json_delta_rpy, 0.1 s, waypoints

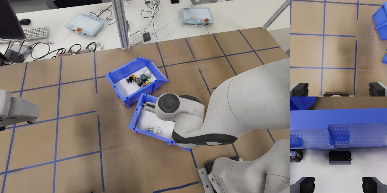R 338 -133 105, 15 -10 -98, -54 -84 1, 60. L 328 373 387, 0 -2 -100, 3 -100 2, 78. Camera 152 9 799, 40 -9 -91, -21 -98 0

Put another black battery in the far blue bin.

{"right": {"position": {"x": 6.7, "y": -3.9, "z": 0.7}, "rotation": {"roll": -0.1, "pitch": -0.2, "yaw": 0.0}}}
